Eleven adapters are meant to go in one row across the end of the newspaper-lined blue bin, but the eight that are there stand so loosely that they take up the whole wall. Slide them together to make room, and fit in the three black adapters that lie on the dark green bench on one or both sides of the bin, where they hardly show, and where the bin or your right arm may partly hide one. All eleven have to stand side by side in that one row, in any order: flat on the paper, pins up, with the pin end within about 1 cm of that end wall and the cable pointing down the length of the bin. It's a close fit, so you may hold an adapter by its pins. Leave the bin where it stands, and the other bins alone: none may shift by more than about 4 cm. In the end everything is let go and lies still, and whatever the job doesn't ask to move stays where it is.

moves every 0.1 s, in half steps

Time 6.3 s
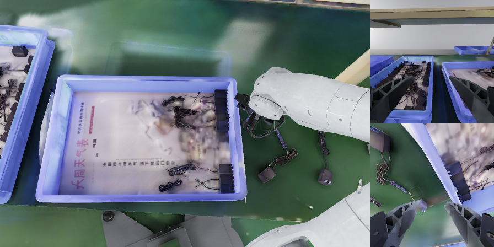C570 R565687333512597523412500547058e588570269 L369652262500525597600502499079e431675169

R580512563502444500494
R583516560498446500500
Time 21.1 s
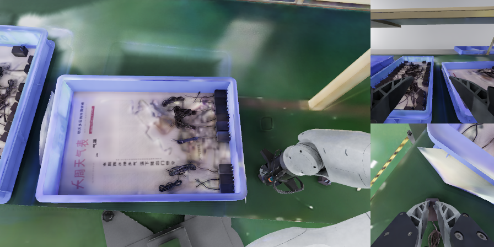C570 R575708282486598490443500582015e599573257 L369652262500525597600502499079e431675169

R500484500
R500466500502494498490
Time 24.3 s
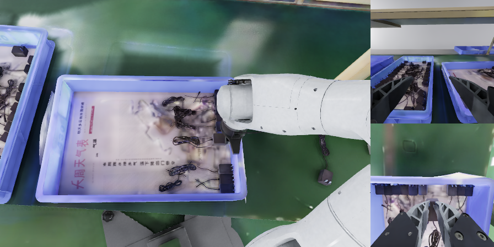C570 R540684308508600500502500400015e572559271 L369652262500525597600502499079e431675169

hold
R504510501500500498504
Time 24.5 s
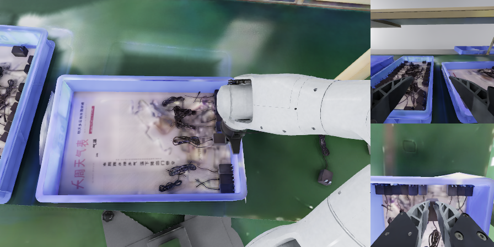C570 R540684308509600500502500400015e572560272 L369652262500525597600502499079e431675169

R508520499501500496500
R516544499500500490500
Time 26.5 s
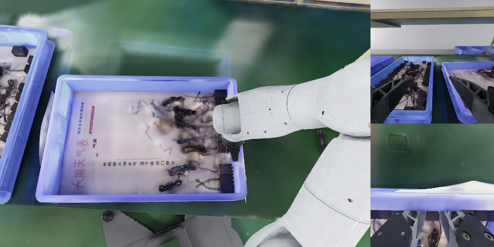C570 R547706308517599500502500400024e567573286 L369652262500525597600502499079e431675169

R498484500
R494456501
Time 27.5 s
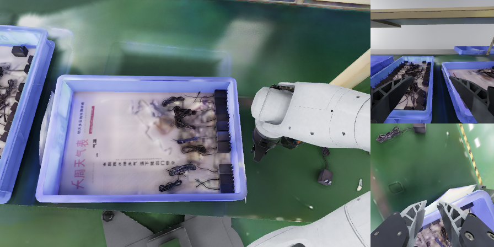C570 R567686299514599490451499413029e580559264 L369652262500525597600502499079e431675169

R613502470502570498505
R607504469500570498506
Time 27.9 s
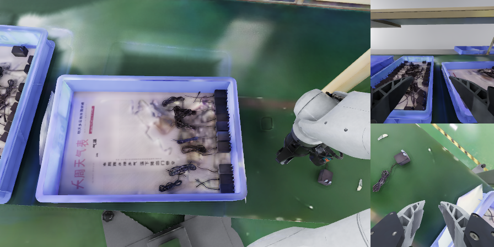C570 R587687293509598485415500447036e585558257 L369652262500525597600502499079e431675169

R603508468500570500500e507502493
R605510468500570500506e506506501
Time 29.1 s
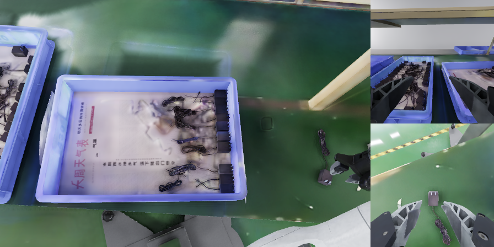C570 R630695281493599485409500542047e595570260 L369652262500525597600502499079e431675169

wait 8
R498512498500500500495
R496522497500500500495
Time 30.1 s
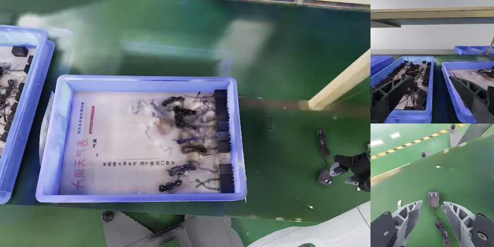C570 R630696280493598484409500542045e595571260 L369652262500525597600502499079e431675169

R492546497500500500485
R489562496502498500488
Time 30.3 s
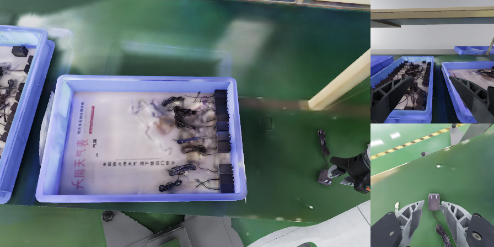C570 R630701279493599484409501542036e597573261 L369652262500525597600502499079e431675169

R489556494502500500493
R492540497
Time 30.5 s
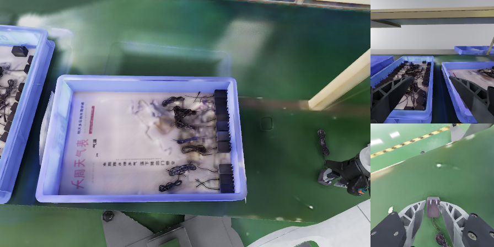C570 R629706278493599484409500542032e599576261 L369652262500525597600502499079e431675169

R496522501
R499510504
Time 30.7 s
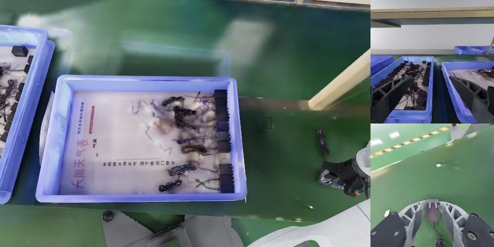C570 R628708278493599484409500542032e599578261 L369652262500525597600502499079e431675169

R501502504500500500476
R501500504500500500476
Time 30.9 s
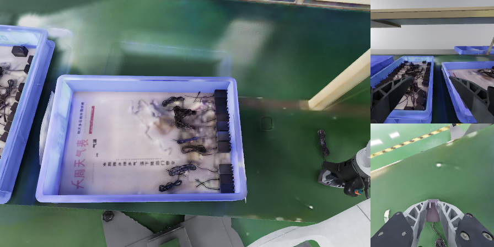C570 R629709278493598484409500542022e599578261 L369652262500525597600502499079e431675169

R501500504500498500487
R501500504502498500495
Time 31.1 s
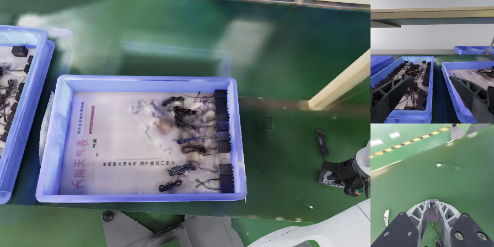C570 R629709278493598484409500542015e600578261 L369652262500525597600502499079e431675169

R499500504502500500495
R500500502500500500495
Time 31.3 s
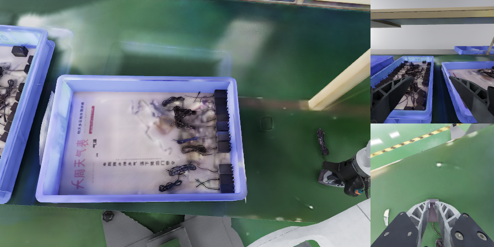C570 R629708278493598484409500542015e599578261 L369652262500525597600502499079e431675169

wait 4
R500492502
R500484500
R493464503502494500490
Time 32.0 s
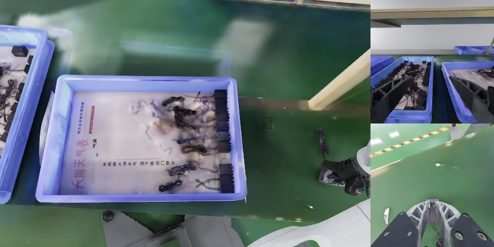C570 R628707279493599484409500541015e598576261 L369652262500525597600502499079e431675169

R486448501502488498490
R460436509505472497504
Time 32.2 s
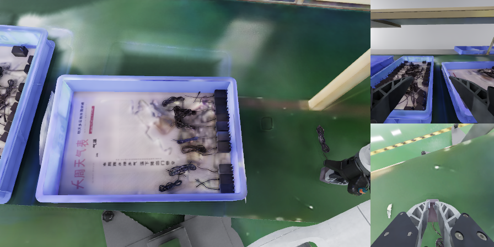C570 R626701279495599485406500535015e595571260 L369652262500525597600502499079e431675169

R437434513504456499500
R411436522506442501490
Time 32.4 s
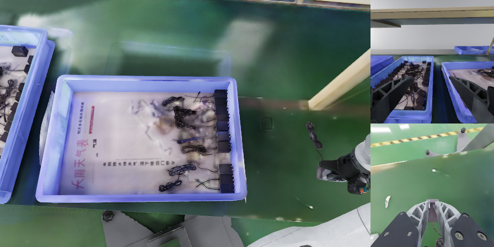C570 R619695280498599486401500517015e590564259 L369652262500525597600502499079e431675169

R400440526508434499490
R389448527508430501504
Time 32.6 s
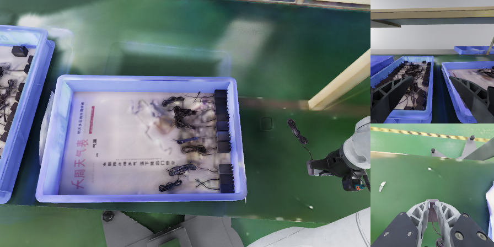C570 R609689283501599488400500492015e585558256 L369652262500525597600502499079e431675169

R388454524506430503500
R386460524504430503490e439456489
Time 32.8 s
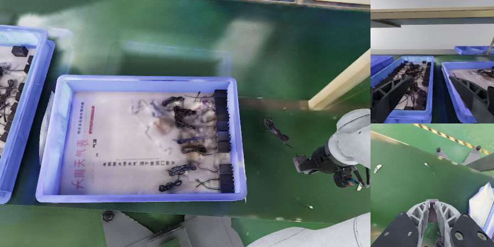C570 R598685285503599490405499468015e579553254 L369652262500525597600502499079e431675169

R386464526502430500490e438462493
R386466522500428498504
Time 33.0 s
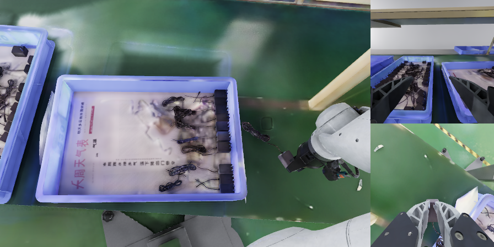C570 R587682288505600492417500445015e573549253 L369652262500525597600502499079e431675169

R384468524500428500500
R384470526502430502490
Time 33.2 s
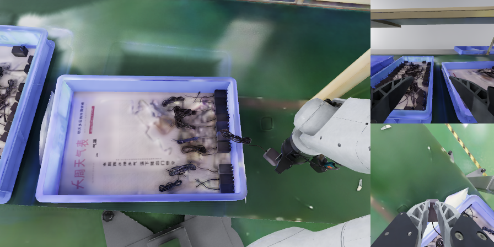C570 R575679290507600493433500426015e569547252 L369652262500525597600502499079e431675169

R386472526502430500490
R384492524502428500504
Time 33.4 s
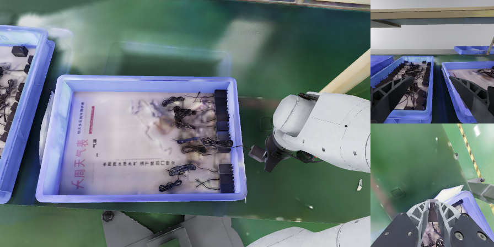C570 R564676293508600496454500411015e566546253 L369652262500525597600502499079e431675169

R382512525500428500500
R391530519498436500490
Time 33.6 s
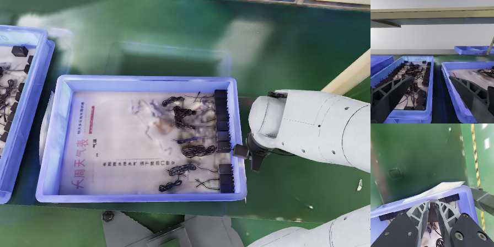C570 R552678296509600498477500403015e562547257 L369652262500525597600502499079e431675169

R403540519500442500490
R435532511500462502504
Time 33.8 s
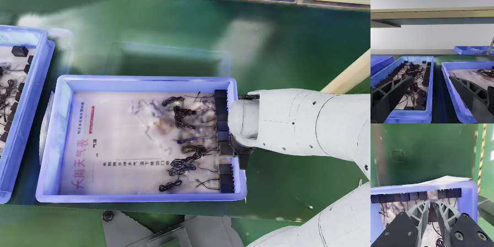C570 R543682297508600500495501400015e559549263 L369652262500525597600502499079e431675169

R461522503498478500500
R485510503498490498490e481504515
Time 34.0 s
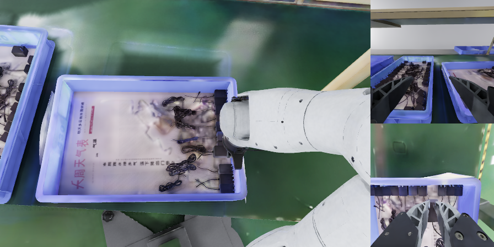C570 R540683298508600500501500400015e557550265 L369652262500525597600502499079e431675169

R496504501
R502500500500500500504
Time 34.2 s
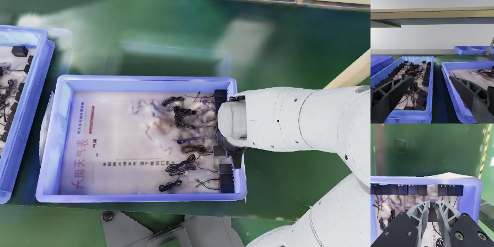C570 R540684298509600500502500400015e556550266 L369652262500525597600502499079e431675169

hold
R502500500500500500490
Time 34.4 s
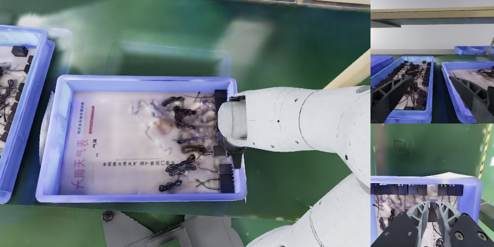C570 R540684298508600500502500400015e556550266 L369652262500525597600502499079e431675169

hold
R504510499500500498504
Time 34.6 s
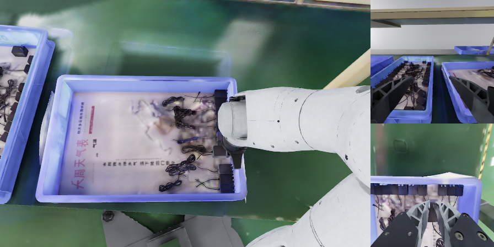C570 R540684298509600500502500400015e556550266 L369652262500525597600502499079e431675169

R508520499501500496500
R517544497500502490490
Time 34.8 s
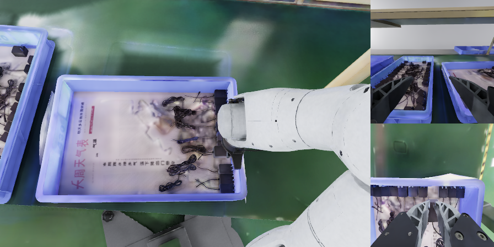C570 R541687298511599501501501400015e555552269 L369652262500525597600502499079e431675169

R523562496499502486490
R522568492498500489504
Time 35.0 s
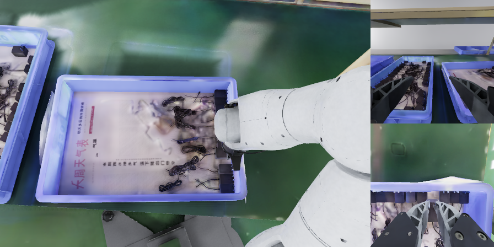C570 R544693298515599501501501400015e553555274 L369652262500525597600502499079e431675169

R519564493497500493500
R516556493496500497490
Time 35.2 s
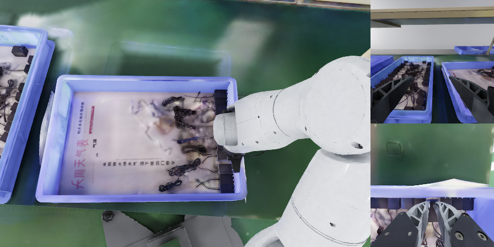C570 R546699298517598501501501400015e552560279 L369652262500525597600502499079e431675169

R511550496
R507540497500500500504
